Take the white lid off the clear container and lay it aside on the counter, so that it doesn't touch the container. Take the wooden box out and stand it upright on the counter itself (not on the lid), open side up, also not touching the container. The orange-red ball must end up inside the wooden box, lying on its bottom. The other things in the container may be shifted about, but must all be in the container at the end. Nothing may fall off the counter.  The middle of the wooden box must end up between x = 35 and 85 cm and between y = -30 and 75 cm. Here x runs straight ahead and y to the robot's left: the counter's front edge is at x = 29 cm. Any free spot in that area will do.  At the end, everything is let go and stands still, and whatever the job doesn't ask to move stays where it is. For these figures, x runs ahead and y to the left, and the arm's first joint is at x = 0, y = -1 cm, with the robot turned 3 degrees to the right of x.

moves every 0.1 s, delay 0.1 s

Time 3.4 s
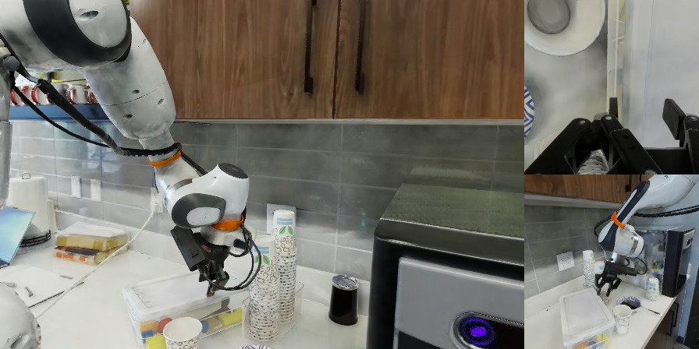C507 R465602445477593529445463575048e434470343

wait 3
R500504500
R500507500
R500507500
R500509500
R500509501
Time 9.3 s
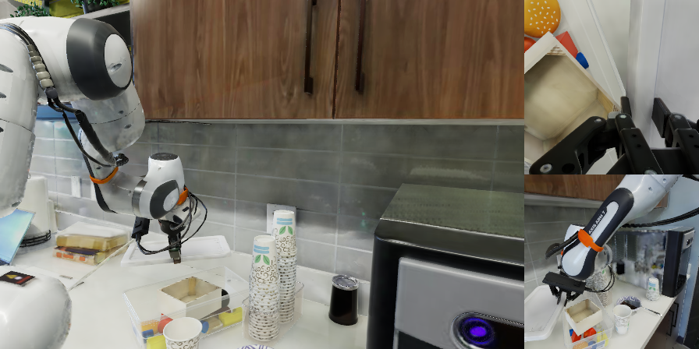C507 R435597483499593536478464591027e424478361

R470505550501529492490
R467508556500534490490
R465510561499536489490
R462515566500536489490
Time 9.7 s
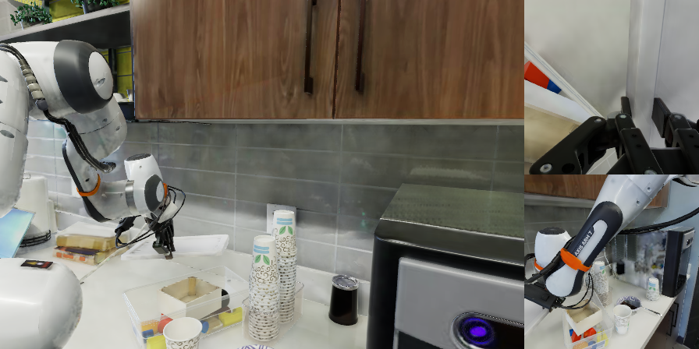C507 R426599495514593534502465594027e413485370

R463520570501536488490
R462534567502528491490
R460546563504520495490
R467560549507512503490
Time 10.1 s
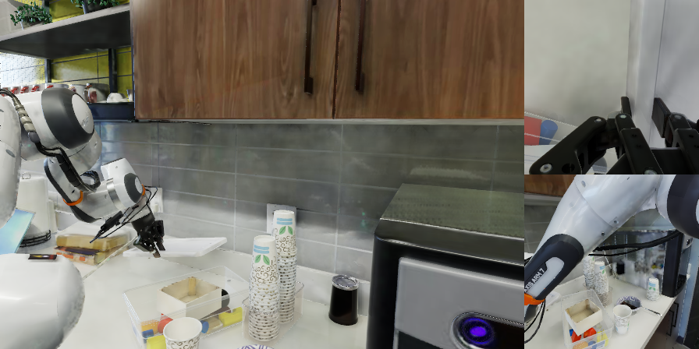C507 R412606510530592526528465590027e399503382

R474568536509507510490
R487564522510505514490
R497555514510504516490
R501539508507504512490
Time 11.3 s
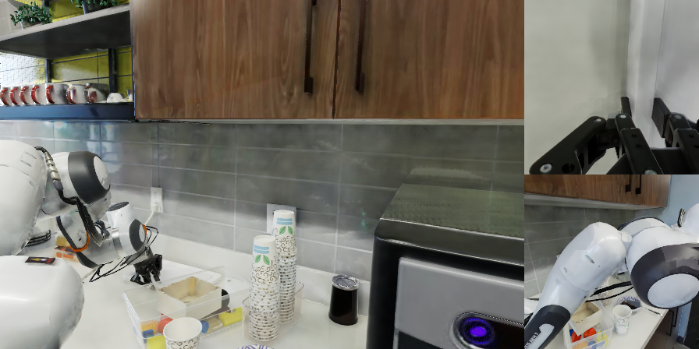C507 R406640520518592534539461583027e399528393

R495500503
R495500503
R495500503
R495500502
R495500502
R496500502
R495500502
R496500502
R495500502
R495500502
R496500502
R495500502
R495500502
R496500502
R495500502
R496500502
R496500502
R495500502
R495500502
R496500502
R495500502
R495500502
R495497500501502502518
R494494498501502502518
R494482495501502502518
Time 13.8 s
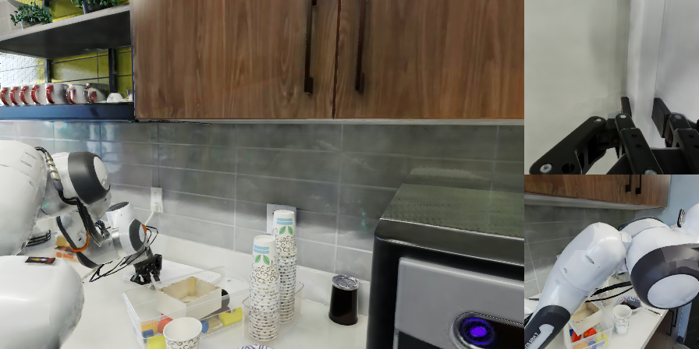C507 R405639520518592535539461583030e399528393

R494471490500502502510
R497449484498504503500
R501431478495505504500
R506418469491506506500
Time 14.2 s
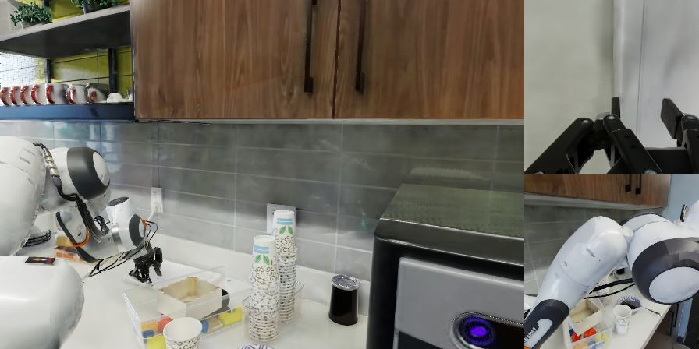C507 R405633522517591536540460582044e400524392

R509412462489507507500
R516422446487507508500
R522435432486507509500
R528460417486506509500
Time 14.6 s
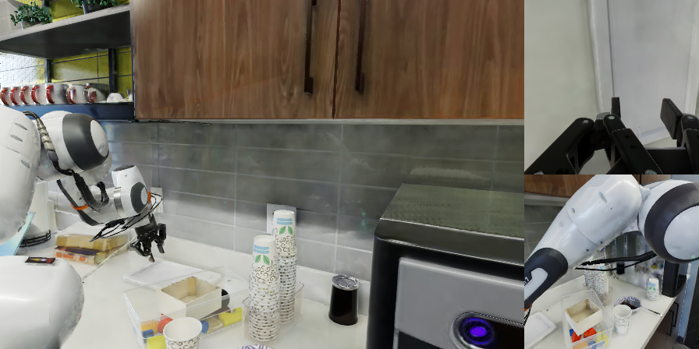C507 R409609517515595529547467582044e403508386

R531478408487506509500
R532493402488505508500
R530500399488505508500
R529501399489505509500
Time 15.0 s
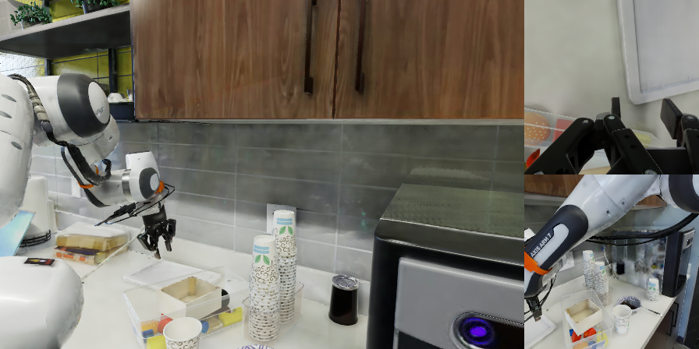C507 R421602498511598517554479582044e409493377

R529500401490505509500
R527498406492504508500
R526497411493504508500
R520496422494504507500
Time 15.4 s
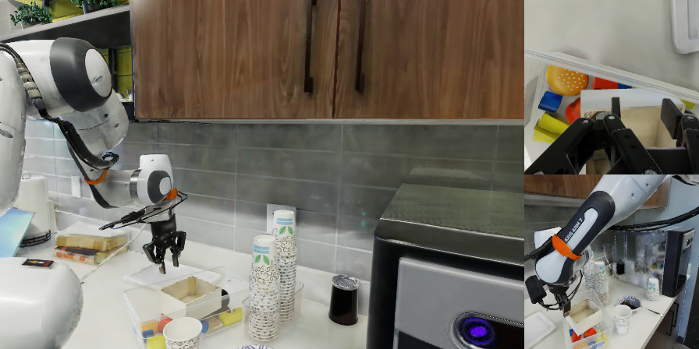C507 R433605474506600506559491580044e415482367

R515496433495503507500
R509495446497502506500
R505496456498502505500
R499495469499501504500
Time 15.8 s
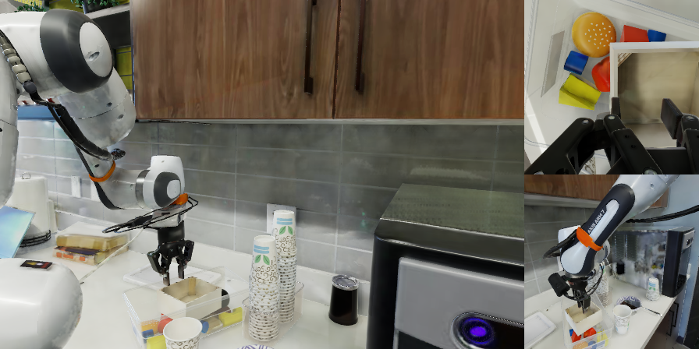C507 R440605458502600500562498578044e419476359

R496495479500501503500
R494495486
R494495489
R494496490
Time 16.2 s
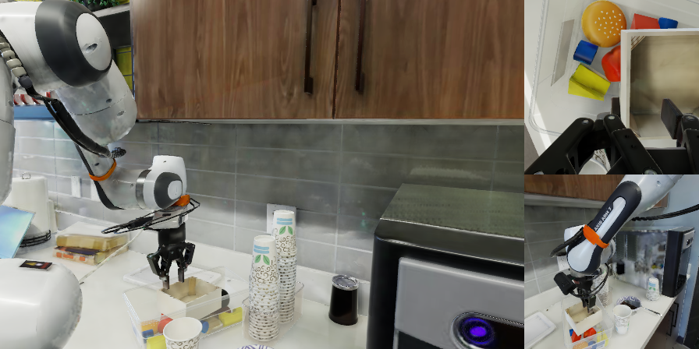C507 R441605454501600499563500578044e421475356

R494496491
R494496491
R494495491
R494495491
R494495491
R494495491
R494495491
R495496492
R496497494
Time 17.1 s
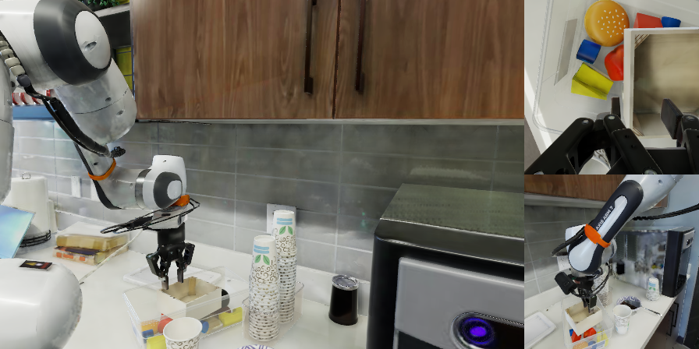C507 R441604453500600499563500578044e421474355

R497498497
R498500499
hold
R498501501
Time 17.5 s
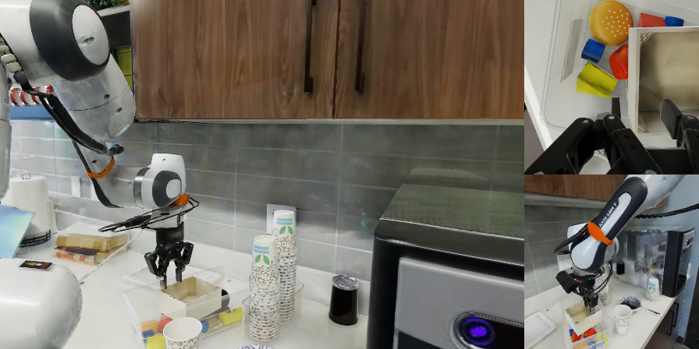C507 R440603451499600500563501578044e421473353

R498501501
R498501501
R499501501
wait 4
R499501501500507500500
R500502501500515500500
R500502501499525500500
R501503502499532499500
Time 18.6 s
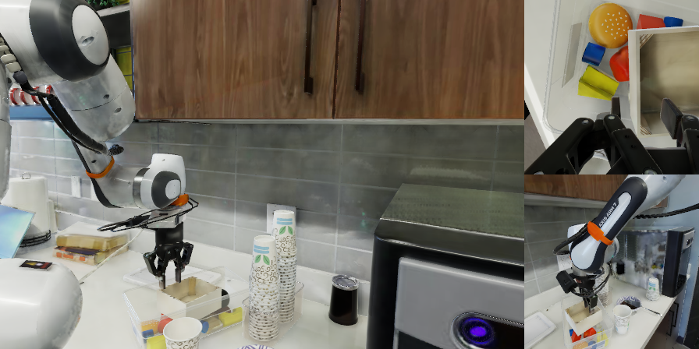C507 R439604451499600500568501573044e421473353

R501504502499537499500
R501505502499539499500
R502506502498539499500
R502507502498539499500
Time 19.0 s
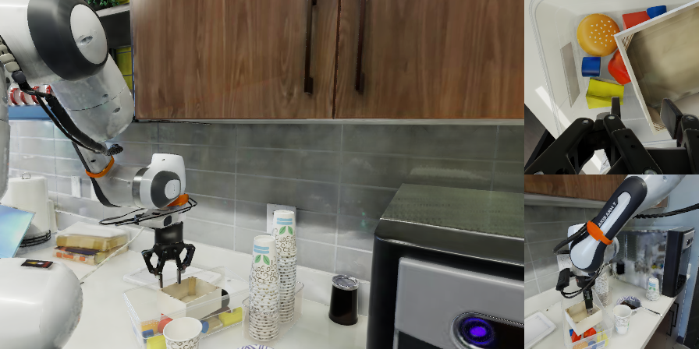C507 R439603451498600501589501546044e421473353

R503507502498540499500
R503507503498540499500
R503507503498540499500
R502507504498540498500
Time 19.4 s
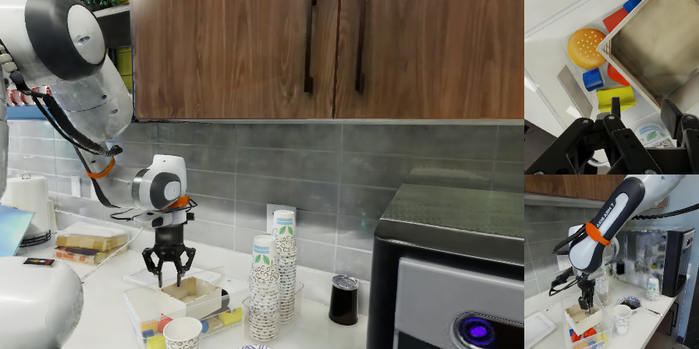C507 R439604451497600502600502509044e418474354

R501506504497540498500e401536523
R502504507497541496500e380556525
R506501512498542493500e361585528
R510497519498540490500e349628531
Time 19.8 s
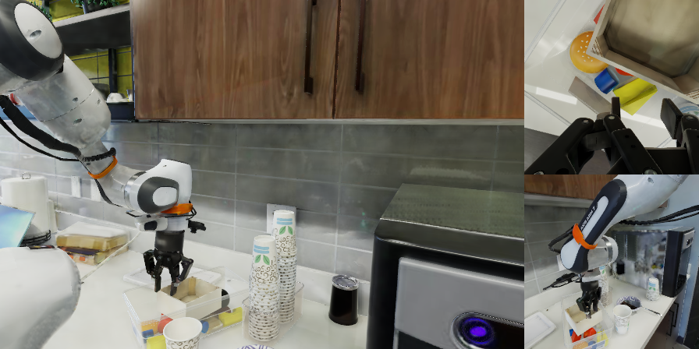C507 R436607447489599500595510470044e400480357

R512497522498538487500e347735539
R514501519497525486500e381717534
R518507514496515484500e411693529
R519512510495508482500e437665523
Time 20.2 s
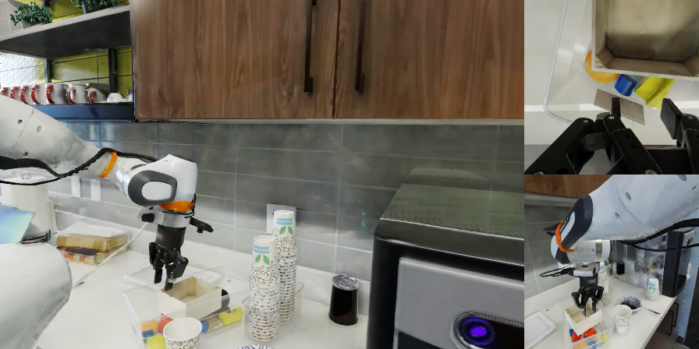C507 R434603450483598505579517441044e371502362

R518516506493503481500e458634516
R517519501492500481500
R513518499492500486500
R506510500494501492500
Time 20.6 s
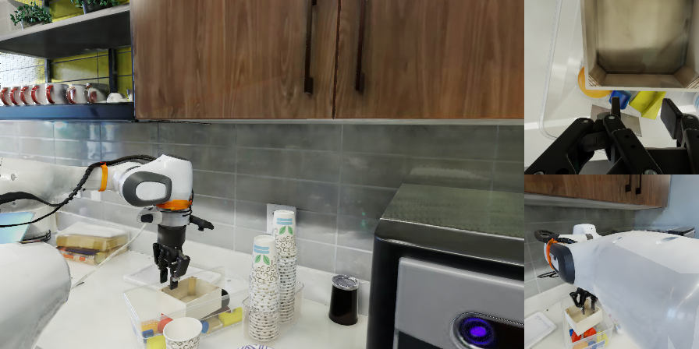C507 R438605452494600505578508438044e358531366

R502503501496502496500
R499500502497502498500
R497500502497502499500
R497501501497502500500
